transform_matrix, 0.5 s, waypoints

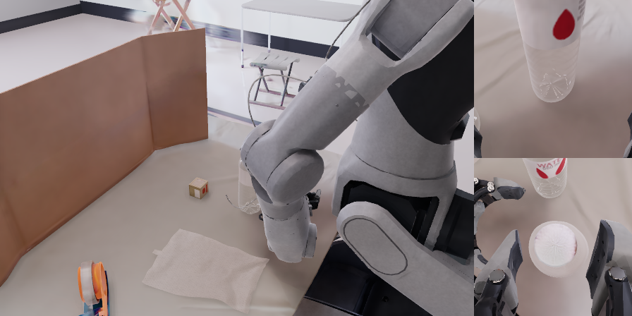R 273 -35 225, 58 50 -64, 66 -75 0, 55. L 247 31 99, 40 -91 -14, -92 -40 0, 125. Camera -118 891 779, 46 -71 -53, -84 -54 0
right matrix: 0.485 0.658 0.575 0.273 0.423 -0.753 0.505 -0.035 0.765 -0.002 -0.644 0.225; gripper: 0.055
left matrix: 0.053 -0.917 0.395 0.247 -0.134 -0.399 -0.907 0.031 0.990 -0.005 -0.144 0.099; gripper: 0.125

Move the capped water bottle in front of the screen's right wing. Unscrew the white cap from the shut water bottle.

right matrix: 0.494 0.640 0.589 0.284 0.410 -0.768 0.491 -0.022 0.767 -0.001 -0.642 0.261
left matrix: 0.054 -0.917 0.395 0.247 -0.134 -0.399 -0.907 0.031 0.990 -0.004 -0.144 0.099; gripper: 0.126
